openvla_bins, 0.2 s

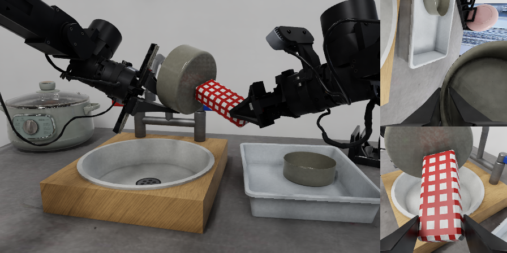R 87 -25 505, -67 19 71, 69 -19 70, 46. L -27 -34 570, 90 42 9, 43 -89 -15, 7. Camera 311, 0 -97 -26

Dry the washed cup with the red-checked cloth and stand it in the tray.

130 114 120 121 130 123 0 128 128 128 128 128 128 0
